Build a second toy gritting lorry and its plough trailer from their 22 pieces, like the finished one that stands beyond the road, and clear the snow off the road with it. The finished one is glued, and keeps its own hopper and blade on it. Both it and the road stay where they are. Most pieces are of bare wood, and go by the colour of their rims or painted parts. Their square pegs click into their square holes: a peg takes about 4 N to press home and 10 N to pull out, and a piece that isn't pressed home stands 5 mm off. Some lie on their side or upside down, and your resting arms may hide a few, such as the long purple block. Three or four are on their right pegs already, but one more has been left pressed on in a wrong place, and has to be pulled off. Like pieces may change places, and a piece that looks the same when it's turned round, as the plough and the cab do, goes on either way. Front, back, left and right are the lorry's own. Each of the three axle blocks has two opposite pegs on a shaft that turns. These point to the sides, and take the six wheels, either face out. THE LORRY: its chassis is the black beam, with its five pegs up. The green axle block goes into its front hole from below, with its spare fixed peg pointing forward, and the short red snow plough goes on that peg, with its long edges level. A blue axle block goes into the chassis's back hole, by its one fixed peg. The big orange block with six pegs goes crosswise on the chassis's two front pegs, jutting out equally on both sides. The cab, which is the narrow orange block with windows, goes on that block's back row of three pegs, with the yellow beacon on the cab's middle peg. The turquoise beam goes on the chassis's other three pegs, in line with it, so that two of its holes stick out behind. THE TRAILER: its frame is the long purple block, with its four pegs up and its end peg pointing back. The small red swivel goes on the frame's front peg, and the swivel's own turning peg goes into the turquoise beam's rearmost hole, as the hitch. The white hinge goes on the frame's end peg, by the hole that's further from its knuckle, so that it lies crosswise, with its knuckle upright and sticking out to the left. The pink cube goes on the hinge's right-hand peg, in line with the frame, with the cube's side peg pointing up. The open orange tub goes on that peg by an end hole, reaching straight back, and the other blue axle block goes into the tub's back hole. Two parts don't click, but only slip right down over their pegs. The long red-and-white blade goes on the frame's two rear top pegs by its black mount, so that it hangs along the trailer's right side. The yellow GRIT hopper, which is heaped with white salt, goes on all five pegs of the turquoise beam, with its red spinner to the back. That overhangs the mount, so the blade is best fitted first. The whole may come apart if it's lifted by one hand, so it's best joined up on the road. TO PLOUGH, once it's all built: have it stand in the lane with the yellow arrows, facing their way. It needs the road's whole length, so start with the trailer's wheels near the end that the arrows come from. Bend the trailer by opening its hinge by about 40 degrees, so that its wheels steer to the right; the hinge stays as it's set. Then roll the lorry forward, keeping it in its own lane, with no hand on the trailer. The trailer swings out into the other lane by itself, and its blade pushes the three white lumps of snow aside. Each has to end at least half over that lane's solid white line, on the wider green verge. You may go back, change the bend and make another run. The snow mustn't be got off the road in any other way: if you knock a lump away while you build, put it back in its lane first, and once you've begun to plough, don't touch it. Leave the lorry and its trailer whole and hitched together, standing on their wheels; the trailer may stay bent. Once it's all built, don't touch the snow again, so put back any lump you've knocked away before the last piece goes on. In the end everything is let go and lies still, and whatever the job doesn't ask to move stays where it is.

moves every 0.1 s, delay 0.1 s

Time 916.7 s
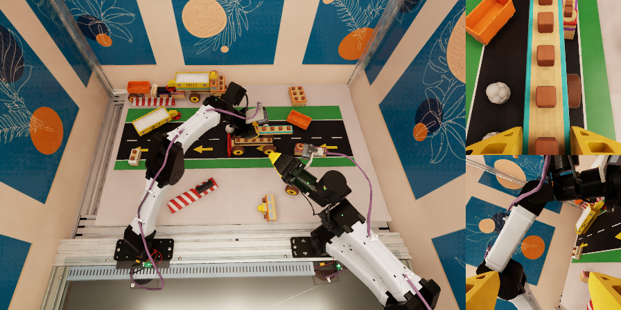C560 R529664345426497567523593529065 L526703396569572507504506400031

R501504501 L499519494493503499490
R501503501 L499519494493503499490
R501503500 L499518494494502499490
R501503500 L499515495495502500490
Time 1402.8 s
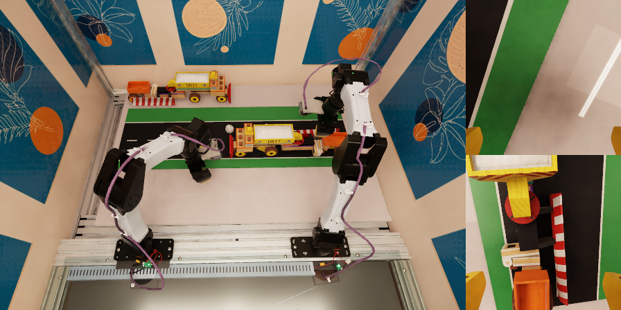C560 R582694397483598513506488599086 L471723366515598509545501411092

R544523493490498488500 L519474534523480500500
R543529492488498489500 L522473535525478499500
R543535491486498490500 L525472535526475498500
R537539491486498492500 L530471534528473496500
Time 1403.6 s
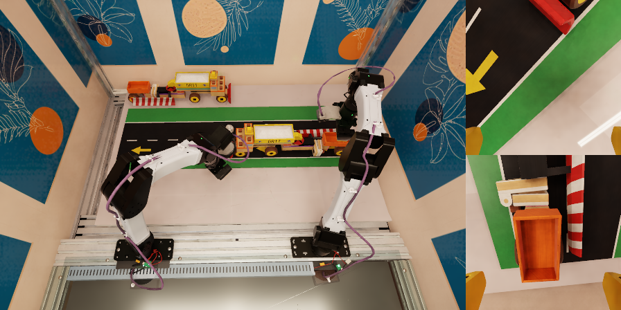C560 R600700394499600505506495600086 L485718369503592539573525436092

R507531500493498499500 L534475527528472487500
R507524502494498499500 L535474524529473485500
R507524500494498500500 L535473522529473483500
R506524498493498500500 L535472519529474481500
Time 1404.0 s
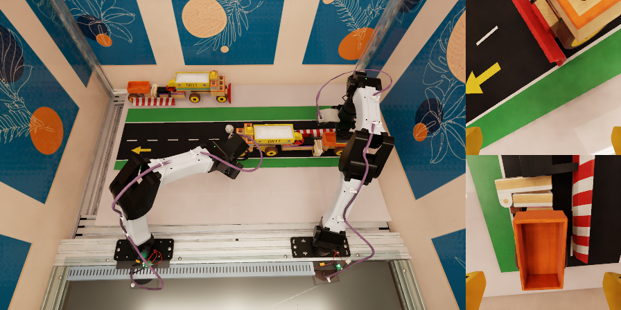C560 R601702394500600505506495600086 L494716369499584554586528457092

R506524498493498500500 L536471517530474480500
R506524498493498500500 L535470514530475478500
R505523498493498500500 L535469512529476477500
R505523497493498500500 L533470511528477476500
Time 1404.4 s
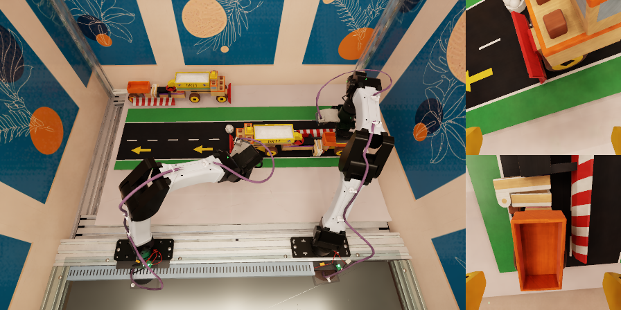C560 R601703395500600506505494600086 L503714367498574567595523478092

R505523497492499500500 L530470511527479476500
R505523497493499500500 L523473512523483479500
R505522497493499500500 L518478518520486482500
R505522497493498500500 L514482523518489485500
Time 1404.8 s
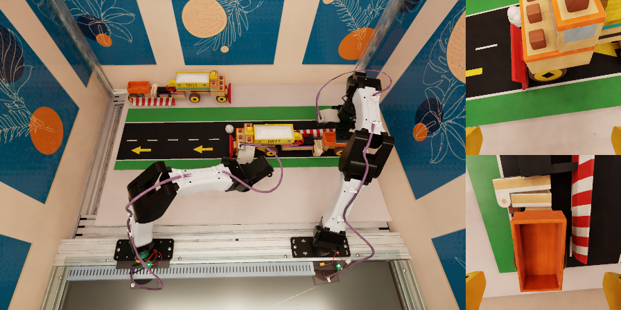C560 R601703395500600505505495600086 L509712366498566575599512492092

R505521497493499500500 L513485523516490487500
R505521497493499500500 L511485523514492489500
R505521497493499500500 L509485522513493491500
R505521497493498500500 L508485523512494492500
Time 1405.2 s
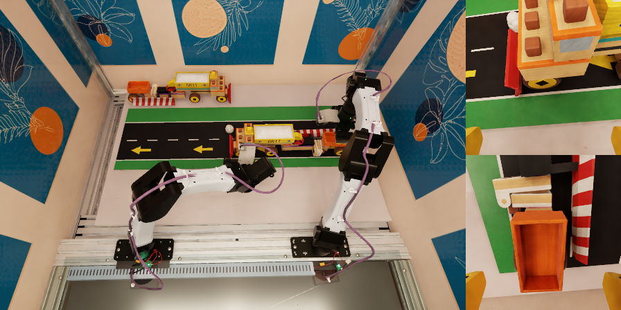C560 R601703394500600505505495600086 L511713368498563578600508495092

R505521497493498500500 L507484523512494492500
R505520497493499500500 L506483522512494493500
R505520497493499501500 L506483521511495493500
R505519497493499501500 L506482519511495493500
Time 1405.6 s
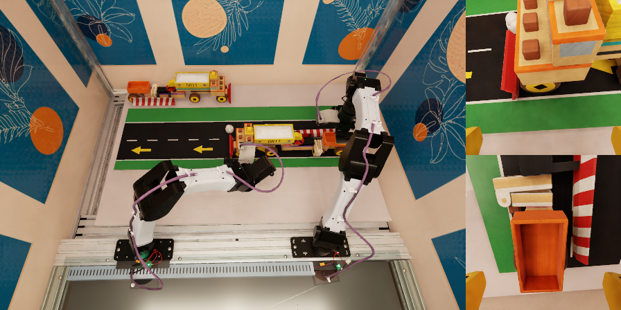C560 R601704394500600505505495600086 L511714370498563578600507496092

R504519497494499501500 L506482519511495494500
R504517498494499501500 L506483518511496494500
R504517498494499500500 L506483517511496494500
R504517498494499500500 L505483517511496494500
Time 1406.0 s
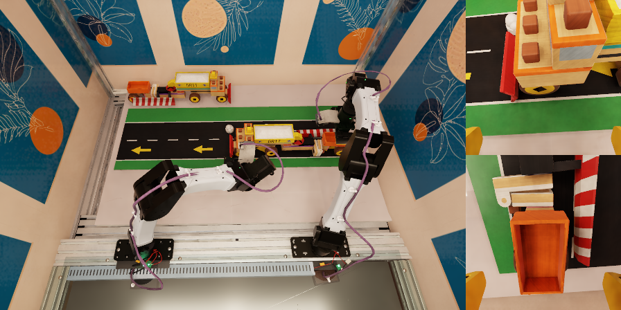C560 R601704394500600504505496600086 L511714370499562578600506497092

R504517497494499500500 L504483517510496495500
R504517498494499501500 L504484516510496496500
R504517498494499501500 L503484516510496496500
R503516498494499501500 L504484515510496496500
R503516498494499501500 L504484515510496496500
R504516498494499501500 L504484515510496496500
R504516498494499501500 L504484515510496496500
R504516498495499501500 L504484515510496496500
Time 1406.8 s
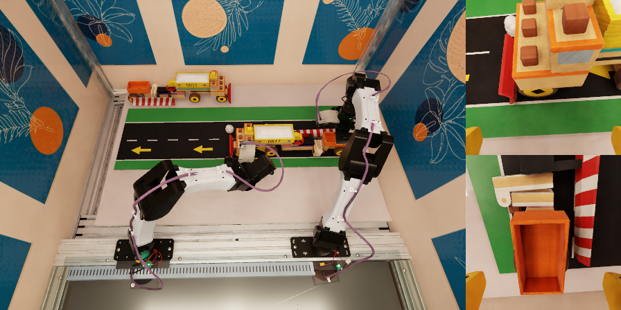C560 R601705394500600504505496600086 L511713371499561579600505497092

R503515498495499501500 L504485514509496496500
R503515498495499501500 L503487512508497496500
R503515498495499501500 L503490508506498496500
R503515498495499501500 L502493505504498497500
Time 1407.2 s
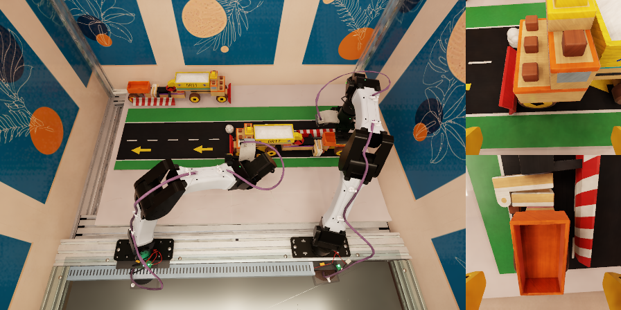C560 R601705394500600504505496600086 L512711373498557582600503500092

R503515498495499501500 L502494504503499498500
R503514498495499500500 L501495503503499498500
R502510498496499500500 L501495503502499498500
R502503498 L501495503502499498500
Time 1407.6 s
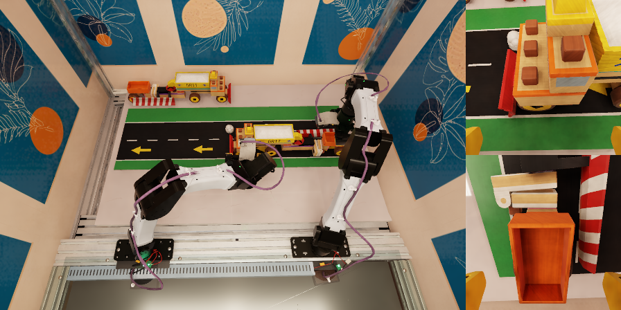C560 R602709394499600500504500600086 L512711374498557582600503500092

R501500498 L501495503502499498500
R501499498 L501495503502499498500
R501499498 L502495503502499498500
R501499498 L502496503502499498500
R501499498 L502496503502499498500
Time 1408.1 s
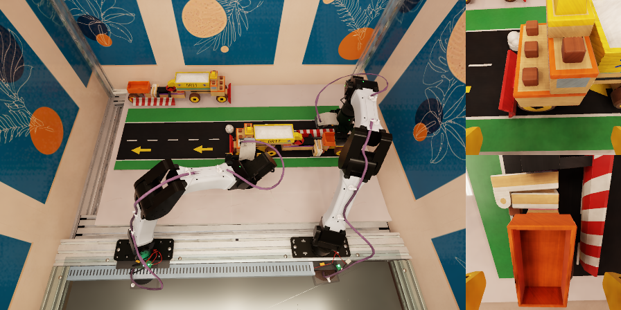C560 R602709394499600500504500600086 L512710374498556583600503500092

R501499498 L501497502
R501499498 L501497502
L501497502
R501505499500501500500 L502501509502499498500
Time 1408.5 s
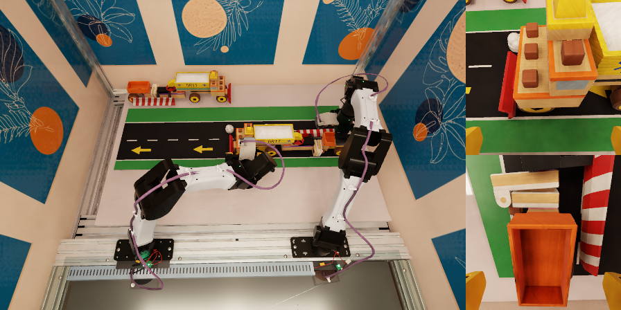C560 R602709394500600500504500600086 L512710374498556583600503500092

R502510499500501499500 L502505515502498497500
R502510499 L502506514502499498500
R502512501 L502507514
R501510504503501499500 L504506512
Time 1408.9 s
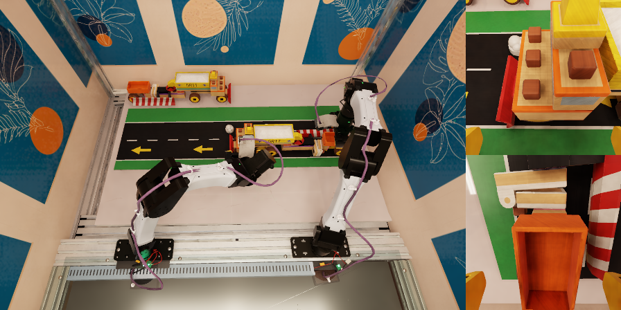C560 R602711393500600498504502600086 L512712378497555584600502503092

R501511504503501499500 L504506511
R501509504503501499500 L505506510
R501506505504501499500 L505505508
R501505505504501499500 L506505508
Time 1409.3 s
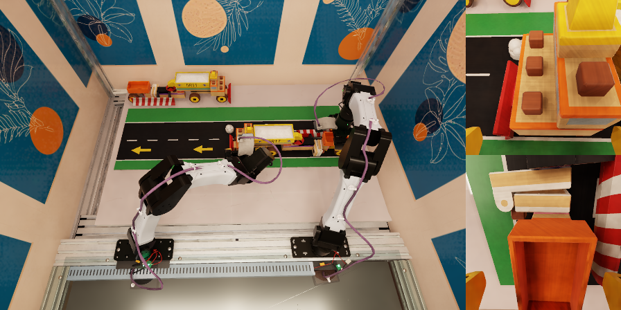C560 R602714393500600497504503600086 L511714382496554584600502503092

R501504504503501500500 L506505506
R501503505503501500500 L506506506499502498500
R501504504503501500500 L507506506499502498500
R500503504503500500500 L507505504498502498500
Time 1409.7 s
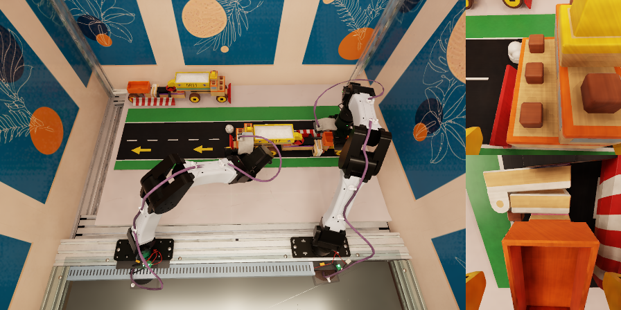C560 R603715393500600498504502600086 L511715384495553585600502504092

R499503503 L507503502498503498500
R499502503 L506503500498503498500
R499501503 L506503499498503498500
R499501503 L506503499498503497500
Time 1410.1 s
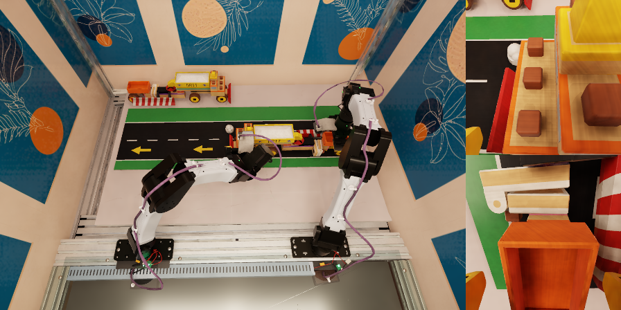C560 R603716393500600498504502600086 L511715385495553585600503504092

R499501503 L506503499498503497500
R499501503 L506503498498503498500
R499501503 L506504498498503498500
R499500502 L506504498498503498500
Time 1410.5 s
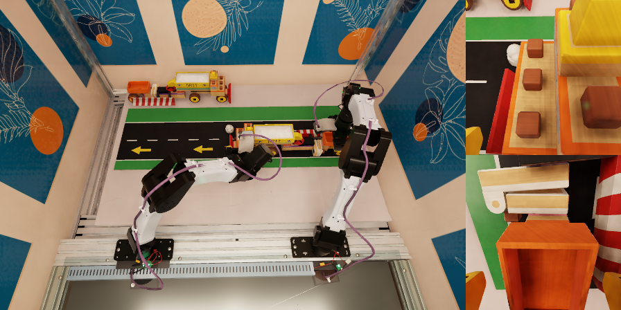C560 R603717393501600498504502600086 L511715385495553585600502504092

R499499502 L506504498498503498500
R499497502 L506504498498503498500
R499496502 L506504498498503498500
R499496501 L505504498498503498500
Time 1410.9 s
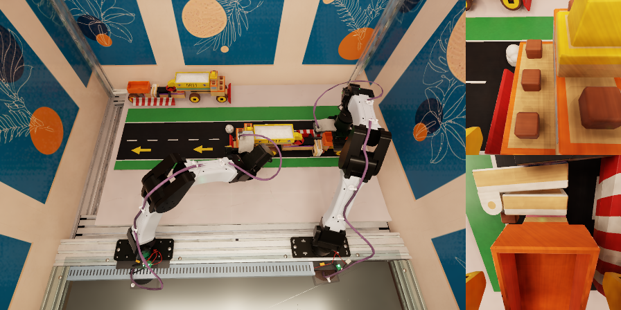C560 R603717394501600499504501600086 L512715385496553585600501503092

R499496501 L504504498498502499500
R499496501 L502504498
R499496501 L501503498
R499496501 L500503498
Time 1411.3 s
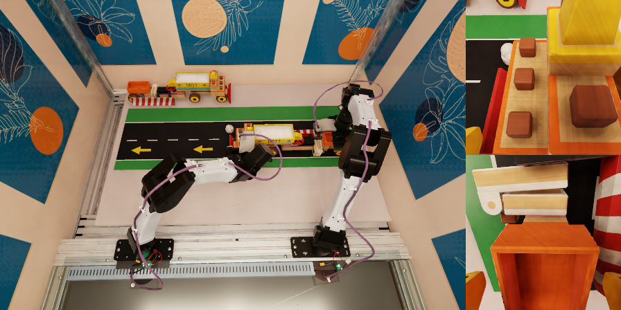C560 R603717394501600499504501600086 L513715385498554584600500502092

R499496501 L500503498
R499496501 L500503498
R499496501 L500503498
R499496501 L500503498
R499497501 L500503498
R499497501 L500503498
R499497501 L499503498
R499497500 L499503498
R499497500 L499502499
R499497500 L499502499
R499497500 L499502499
R499497500 L499502499
R499497500 L499502499
R499497500 L499502499
R499497500 L499502499
R499497500 L499502499
R499497500 L499502499
R499497500 L499501499
R499497500
R499498500
R499498500
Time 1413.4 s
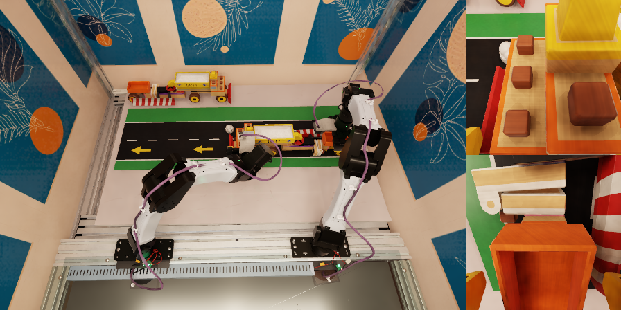C560 R603717394501600499504501600086 L513715385499554584600500502092

L499501499
hold
hold
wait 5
R500500500500500500460 L499501499500500500460
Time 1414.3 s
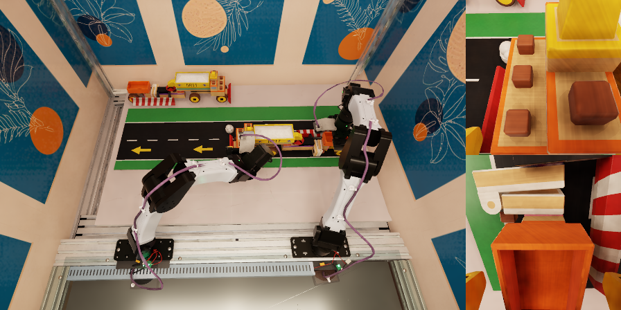C560 R603716394500600500504500600086 L513715385498554584600500502092

R500500500500500500460 L500501499500500500460
R500500500500500500460 L499501500500500500460
R500500499500500500460 L499501500500500500460
R500500499500500500460 L499500500500500500460
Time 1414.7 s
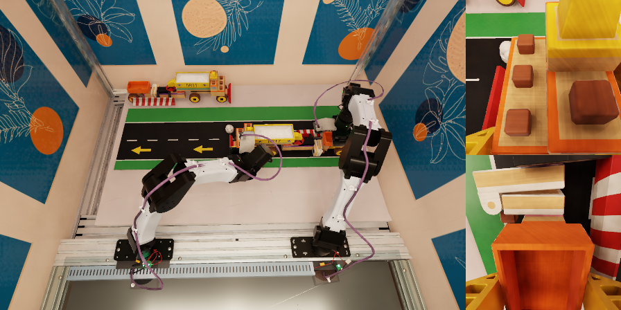C560 R603716394500600500504500600051 L513715385498554584600500502063

R500500500500500500460 L500501499500500500460
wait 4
R501500499500503500490
R502500499500506499490
R503500499500509500490
R505500499500512500490
R506500499500513499490
